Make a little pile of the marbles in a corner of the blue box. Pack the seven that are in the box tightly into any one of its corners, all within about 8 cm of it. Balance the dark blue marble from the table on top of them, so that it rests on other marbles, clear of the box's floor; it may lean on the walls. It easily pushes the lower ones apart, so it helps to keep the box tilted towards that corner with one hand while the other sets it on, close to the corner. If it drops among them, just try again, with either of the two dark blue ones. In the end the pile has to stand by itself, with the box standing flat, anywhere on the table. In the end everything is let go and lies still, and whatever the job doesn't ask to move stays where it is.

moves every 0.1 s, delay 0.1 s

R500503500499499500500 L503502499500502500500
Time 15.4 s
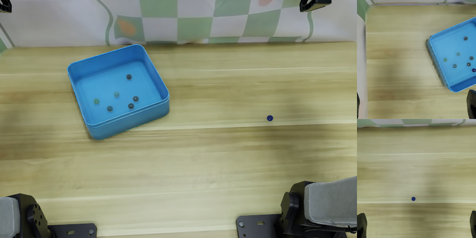C558 R562565343498591542600500504098 L426566336500589545600497506098

R499506499 L505504499501504500500
R498519497495497499490 L516510497502511499492
R496528496492494498490 L526512495505517498492
R494540493489491496482 L540517491508526497487
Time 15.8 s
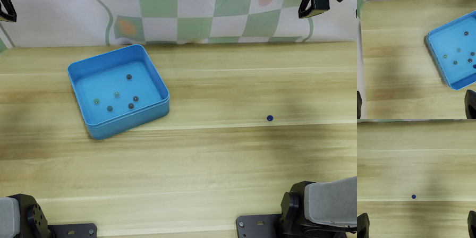C558 R562570343497592538600501504091 L428571336503591542600497501093

R493548493487488495486 L549521489510533496490
R493555491485487494479 L555527488510538495485
R494557492484486494485 L557530488509540495489
R495560492483486494479 L556533487509541495485
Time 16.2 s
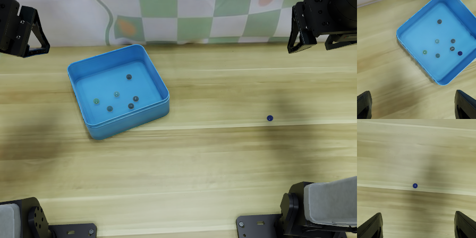C558 R558589340497598520599499516062 L444583333522587544593494464071

R496561492483485494486 L555534487510542494490
R497559492484485494481 L551535487510541494486
R497556493484485494486 L549535487510541494490
R498550494487488495491 L541533489509537494493
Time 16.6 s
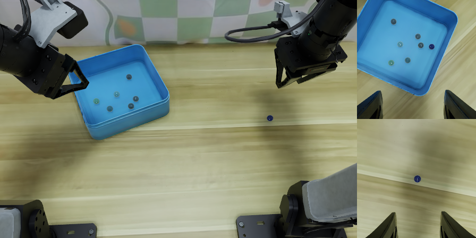C558 R557607338500600503596499528039 L458597331540584537574494433055

R499546495490490496500 L535531490509534494500
R499537496494493497500 L526527493506526494500
R499531496496495498500 L520525494504519495500
R499522497498496499500 L514516497504512496500
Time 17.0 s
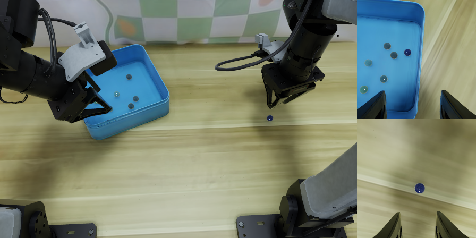C558 R556623337503600493594500535034 L468609328553580527551496414050

R500517497499497499500 L511510498503507497500
R499510499 L508503499502504497500
R499506499 L506501499502503497500
R499504499 L506499500501502497500
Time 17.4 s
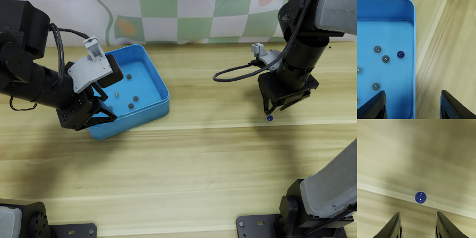C558 R556627336503600493593499536033 L469613328555580525545497411050

R499503499 L506497500501502497500
R499503499 L505496501501502497500
R499502499 L505496501501502497500
R499502499 L505496501502502497500
R499502499 L505496501502502497500
R499502499 L505496501502502497500
R499502499 L505496501502501497500
R500502499 L505496501501501497500
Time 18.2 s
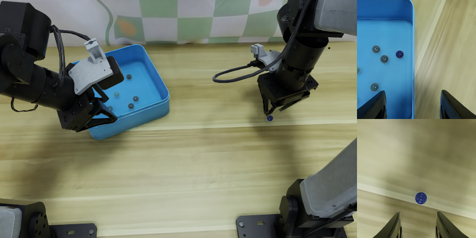C558 R556628336504600493593499537033 L470614328555580525545497411050

L505496500501501497500
L505495501501502497500
L505495501501502497500
L505495501501501497500
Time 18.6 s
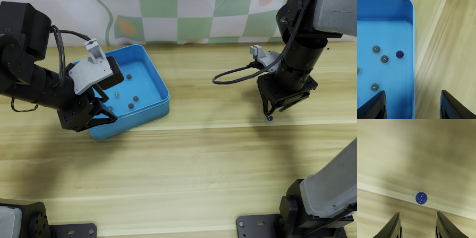C558 R556628336504600492593499538033 L470614328555580525545497411050

L505495501502501497500
L505495501502501497500
R500502500 L505497501501502497500
R501503500 L506499501501502497500
R501507500501500499500 L507506502502501497500
R502509500502500499500 L508512503501501497500
R502511499502500499500 L507518501499501497500
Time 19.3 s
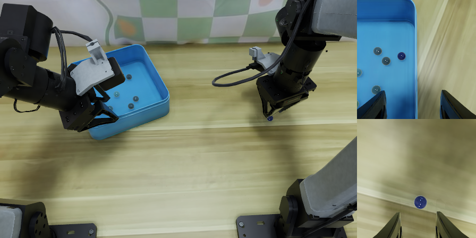C558 R557631336505600494592498538033 L470616329556579526544499410050

R502511499502500499500 L507519501499501497500
R502510499502500499500 L506518500499500497494
R501509499502500499500 L506517499499500497494
R501506499 L505513499499500497485
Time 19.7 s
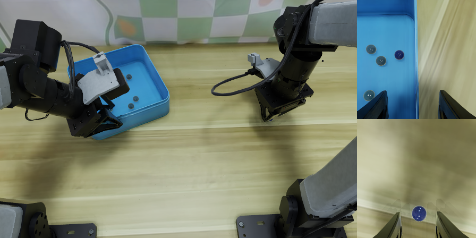C558 R557635336506600497592496538033 L471624329556579526543499410045

R501504500 L505510499499500497488
L505505500499500497492
L505502500
L504499500
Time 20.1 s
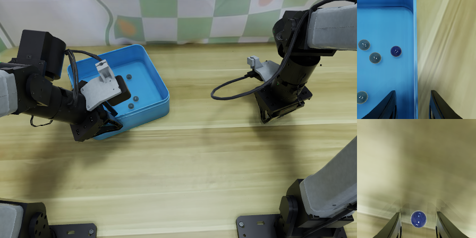C558 R557636336506600497592496538033 L471627329556579525544498410031

L504498500
L505497500
L504497501
L504497501
L505497501
L504497501
L504497501
L504497501
L504497501
L505497501
L504497501
L503498500
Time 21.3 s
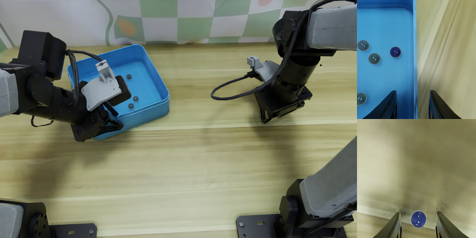C558 R557636336506600497592495538033 L471627329557578525544497410030

L503498500
L503499500
L502499500
L502499500
L502499500
L502499500
L502499500
L502499500
hold
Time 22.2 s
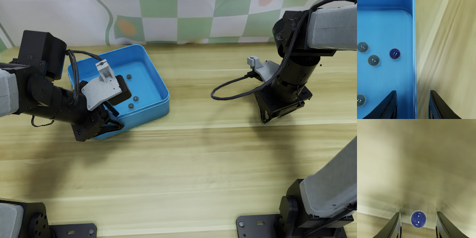C558 R557636336506600497592495538033 L472627329558578525544497410030

hold
hold
R500500500501501500494 L501500500500501500494
R500500500501501500494 L500500500500500500494
R500500499501501500488 L500499500500500500488
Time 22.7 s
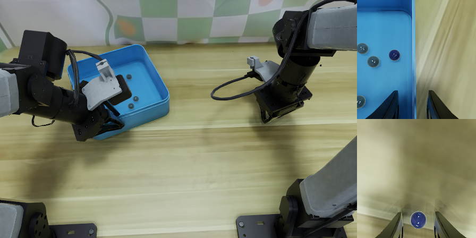C558 R557636336506600498592495538029 L472627329558578525543496410026

R500499500500500500488 L500499500501500500488
R500499500501500500488 L500499500501500500489
R500498501501501500490 L500499500501500500492
R500498500501501500492 L500499500501500500494
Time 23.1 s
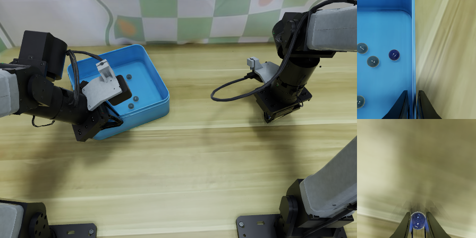C558 R557636336506600498592495538014 L472627329558578525543496410006

R500498500501501500493 L500499500501500500495
R500498501501500500495
R500498500501500500495
R500498500501501500504
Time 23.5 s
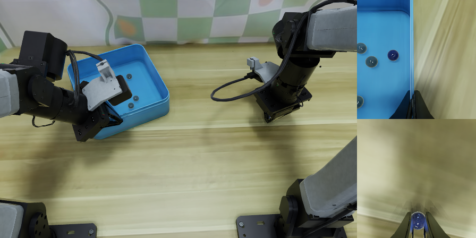C558 R557636336506600498592495538013 L472627329558577525543496410003

R500494500 L500493499502500500504
R500490500 L500487499503500499500
R498472502 L500481499503501495500
R496455505 L501475500504501492500
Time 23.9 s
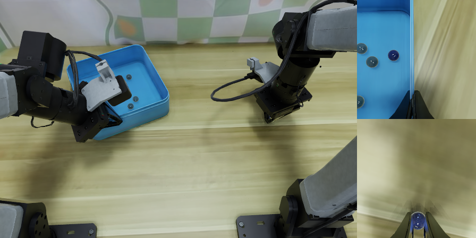C558 R557636333506600493592497539013 L472626328558577524543495410003

R489431517508497500500 L504468504502503488500
R482417524511493501500 L505462507500504485500
R470412526515489502500 L507457512499505482500
R461412528519487503500 L509455515499506479500
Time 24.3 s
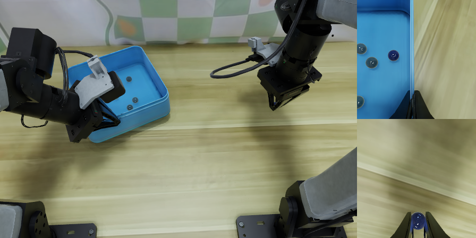C558 R553614336506600495589496545013 L472620326566572519542484411003

R449418527520486505500 L511456515499507478500
R443422526520486506500 L512456515499507477500
R434433526517487508500 L513459513500507477500
R428444527513487508500 L513461512502506477500
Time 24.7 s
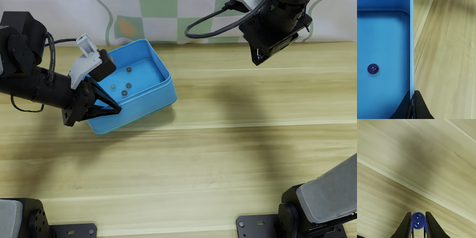C558 R537592343503599513580490559013 L475613328578562510536470411003

R421465528507487507500 L516467511505506480500
R417477527504488507500 L517472509506506482500
R417495526501488505500 L520476507506506487500
R418507524498488504500 L523479508506506490500
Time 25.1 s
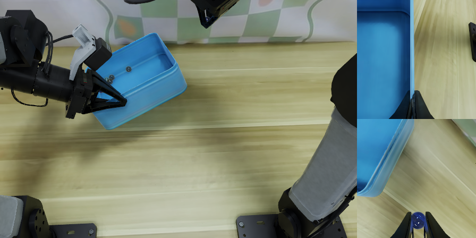C558 R511581353495598521569488571013 L479609328587550506527463411003

R427525520495488501500 L524482507505506492500
R435538518494488500500 L523485506502505494500
R450544512493491499500 L520489506500504495500
R461546509493493498500 L518491507499504496500
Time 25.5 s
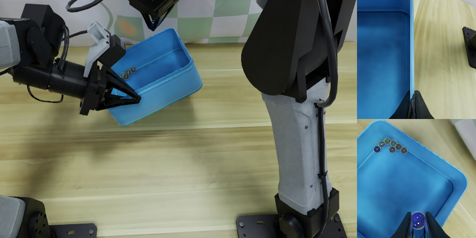C558 R488593361495599514559492581013 L486608329589547502520465409003

R472540505495496499500 L514492508499504496500
R477536504496497499500 L512491509501503497500
R483527502497498500500 L510492509500503497500
R487525500497499500500 L508493508499502497500
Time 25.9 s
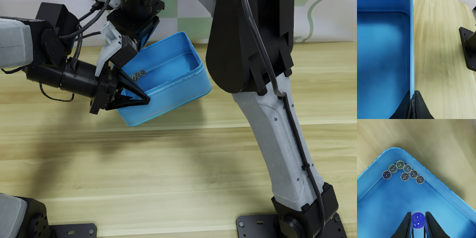C558 R480611363500600506555495584013 L490609329589546497517463409003

R490516500 L506493508
R493512497 L505494507
R494509495 L504494507
R495505494 L504494506
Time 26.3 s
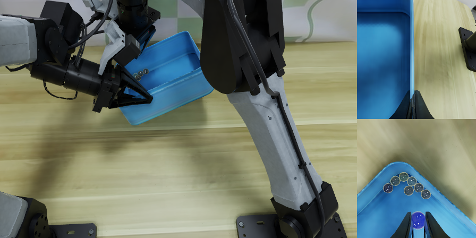C558 R479615364499600507555495584013 L491609330589546497516463408003

R494502495 L503494506
R495501495 L503494506
R494500495 L503494506
R494500495 L503494506
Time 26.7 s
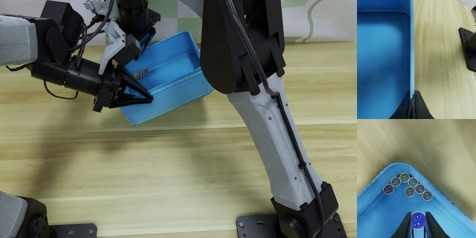C558 R479616364500600506555495584013 L491609330589546496516463408003

R494500495 L503494505
R494500495 L502494504
R494500495 L502495502
R495500495 L502495502
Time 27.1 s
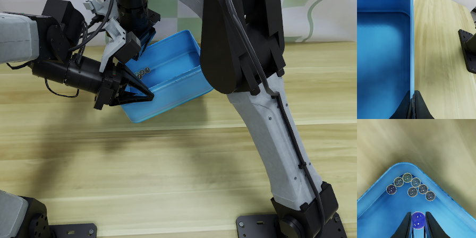C558 R479616364500600506554495584013 L491608331589545496515462409003

R495500495 L502496502
R495500496 L502496501
R494499496 L501496501
R494499496 L501496501
R494499496 L502496501
R494499496 L502496501
R494499496 L501496501
R494499496 L501496501
R492494497499500502490 L499491503500501499490
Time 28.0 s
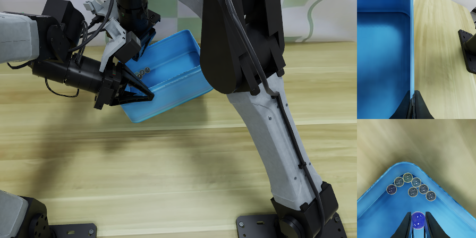C558 R479617364500600506554495584013 L491608331589545496515462409003

R489489499 L497486504
R493484499502500504490 L501482503
R498482497504500506490 L506480500503501499498
R489484503504500506490 L493482508504500499498
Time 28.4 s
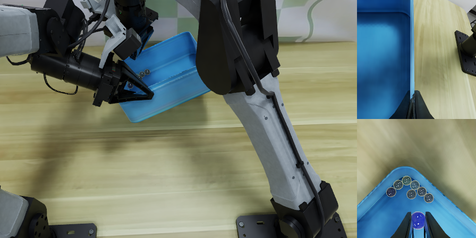C558 R478617364500600506554496584013 L491607330589545494515458411003

R476478511505500507490 L478483517505500499498
R487477505506500507490 L493486511508501498498
R507492490503500504490 L513491502513502497498
R504497491 L505490501510502498498
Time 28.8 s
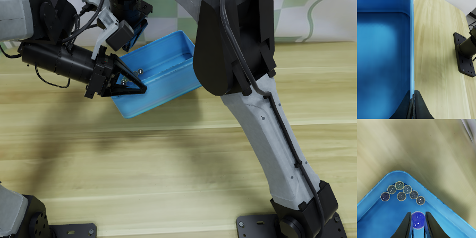C558 R475614366495599510554494584013 L489605333589546494516457411003

R485481506501501503490 L484490502
R486478509503501504490 L487493505504500499498
R497495500501501502490 L502493508512501498498
R507507491496500499490 L509496500510502498498
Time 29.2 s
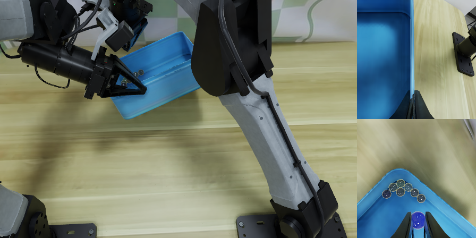C558 R474614366496600509554494584013 L488605334589545494516457411003

R507501491496500499490 L508500493505501498498
R504492496 L505502492504500499498
R504492497501501502490 L505500493504500499498
R504492496 L504500492503501499498
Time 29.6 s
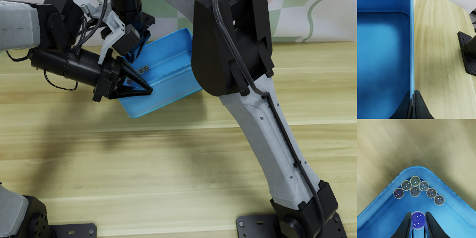C558 R476619364500600504554497584013 L491607333589545495515459410003

R503486498502500503490 L503500493
R502481500503501504490 L501499493
R501478501503501504490 L500499493
R500478501503500504490 L500498494
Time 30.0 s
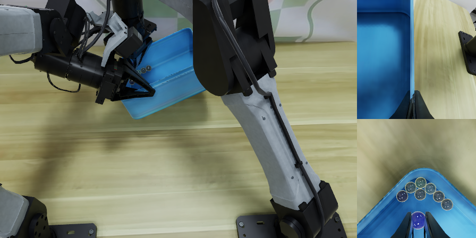C558 R477622362502600502554497584013 L492608333589545495515461409003

R499479501503500504490 L500498494
R499479501503500504490 L500498494
R500479501503500504490 L500498494
R500479502503501504490 L500498494
R500479501503500504490 L500498495
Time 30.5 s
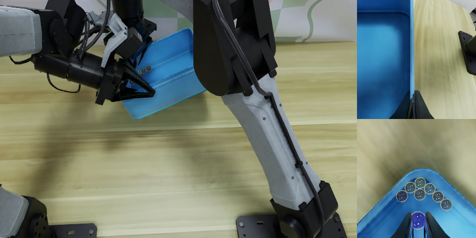C558 R477622362502600502554497584013 L492608332589545495515461409003

R499479501503500504490 L500498497
R499479501503500504490 L500498498
R499479501503500504490 L500498499
R500479501503500504490
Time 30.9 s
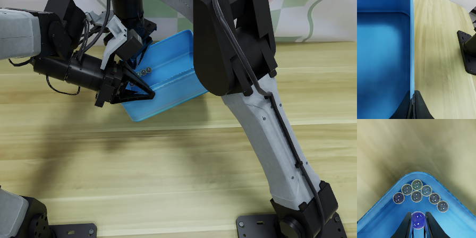C558 R477622362502600502554497584013 L492608331589545495515461409003

R500479501503500504490
R499481501503500504490
R499486500502500503490
R500488500
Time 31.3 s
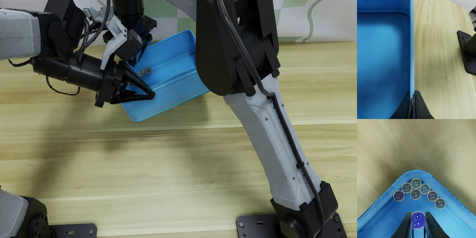C558 R477619363500600504554497584013 L492608331589545495515461409003

R500488500
R500488500
R500489500
R500488500
R500489500
R500489500
R500489500
R500489500
R499489500
R499496500501500501506 L500500500500500500506
R499503501500500500500
R499507502
R499512502500501501500
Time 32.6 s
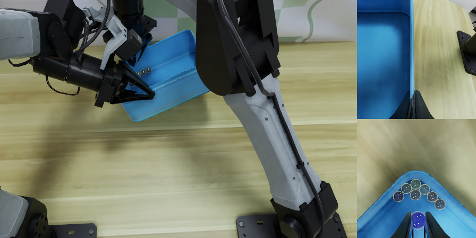C558 R477619363500600504554496584014 L492607331589545495515461409003

R499517501
R500517499
R499514500499501501500
R499514500
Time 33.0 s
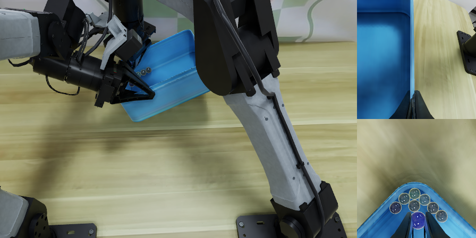C558 R476624364499600505554496584014 L492607331589545495515461409003

R499513499498502501500
R499511499
R500510498
R500509498
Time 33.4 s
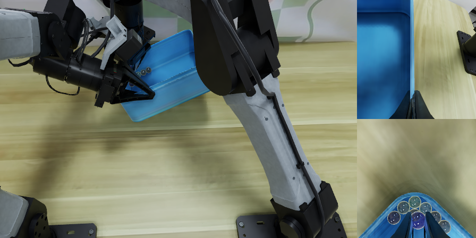C558 R476627364498600505554497584014 L492607331589545495515461409003

R501507498
R500505499
R501505499
R500505499
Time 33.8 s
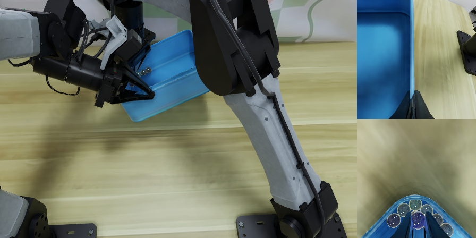C558 R476628364498600504554497584014 L492607331589545495515461409003

R500505499
R501505499
R501505499
R501505499
R500504499
R500504499
R500504499
R500504499
R501504499
R501504499
R500504499
R500503499
R500503499
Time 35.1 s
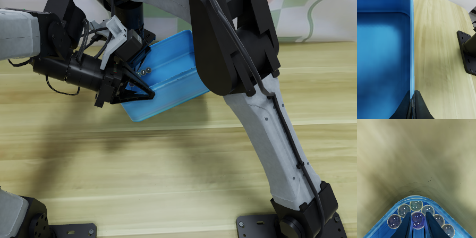C558 R476629364498600504554498584014 L492607331589545495515461409003

R500503500
R500503500
R500503500
R500503500
R500503500
R500503499
R500503499
R500503499499501501514
R500503500499501501507
R501502499
hold
